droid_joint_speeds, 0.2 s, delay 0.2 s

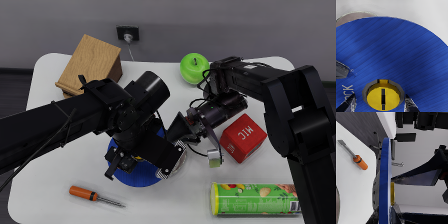R joints 23 145 99 -85 -77 138, 289 -6 125, -52 84 -15, -4 15 99, 9. L joints -43 106 76 -51 1 79, 274 45 134, 6 -13 -99, -84 53 -12, 45. Camera 7 0 865, 43 -2 -90, 0 -100 2

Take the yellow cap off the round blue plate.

[0.00, 0.00, 0.00, 0.00, 0.00, 0.01, 1.00, 0.00, 0.02, 0.01, -0.02, 0.03, 0.00, 0.74]
